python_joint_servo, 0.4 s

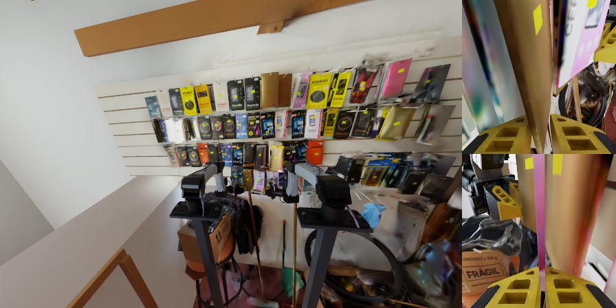R joints 7 191 98 78 -58 -13, 459 -52 49, 40 91 -14, 92 -40 -1, 2. L joints 0 193 105 69 64 17, 486 98 45, 41 -90 -14, -91 -41 0, 14. Camera -411 1 694, 91 18 -37, 16 -98 -8
right.servo_j([0.123, 3.337, 1.712, 1.355, -1.020, -0.226])
right.gripper.move(0.002)
left.servo_j([-0.002, 3.361, 1.833, 1.200, 1.114, 0.300])
left.gripper.move(0.014)

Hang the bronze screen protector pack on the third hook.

right.gripper.move(0.000)
left.servo_j([-0.006, 3.378, 1.865, 1.182, 1.111, 0.294])
left.gripper.move(0.005)
